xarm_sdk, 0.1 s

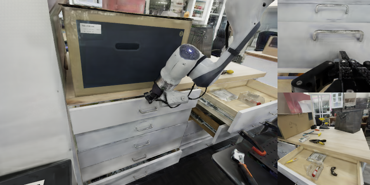R 530 371 -58, 50 2 -86, 0 100 2, 0. Camera 33 704 313, 78 -41 -48, -42 -90 9
arm.set_servo_cartesian([529.8, 371.3, -57.6, 178.7, 30.1, 179.3])
arm.set_gripper_position(0)

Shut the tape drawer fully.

arm.set_servo_cartesian([553.2, 371.6, -70.5, 180.2, 30.0, 179.8])
